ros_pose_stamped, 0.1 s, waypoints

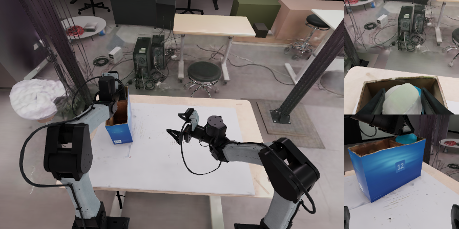R 380 44 178, 45 89 -9, 89 -46 -1, 98. L 565 342 200, 91 15 -38, 16 -99 0, 33. Camera -90 50 796, 64 1 -77, 4 -100 2
right_pose: {position: {x: 0.3799, y: 0.0436, z: 0.1778}, orientation: {x: -0.633, y: -0.382, z: -0.572, w: 0.355}}
right_gripper: {position: 0.0982}
left_pose: {position: {x: 0.5650, y: 0.3416, z: 0.1997}, orientation: {x: -0.829, y: -0.070, z: -0.553, w: 0.044}}
left_gripper: {position: 0.0332}

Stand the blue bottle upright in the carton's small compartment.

right_pose: {position: {x: 0.3800, y: 0.0434, z: 0.1777}, orientation: {x: -0.635, y: -0.383, z: -0.570, w: 0.354}}
left_pose: {position: {x: 0.5646, y: 0.3396, z: 0.1914}, orientation: {x: -0.831, y: -0.062, z: -0.551, w: 0.040}}
left_gripper: {position: 0.0000}
